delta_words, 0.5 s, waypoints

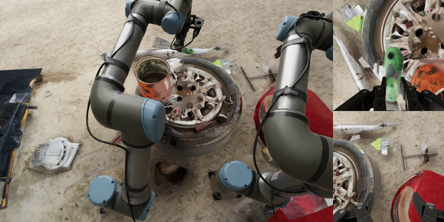R 507 632 655, -17 93 32, 98 14 13, 76. L 55 682 780, 3 99 11, -36 12 -93, 30. Camera 1053, -2 86 51, 100 2 0

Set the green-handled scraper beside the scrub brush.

R right 0 tipaway 0 open 1 L left 201 down 5 away 28 tipaway 2 ccw 5 close 30
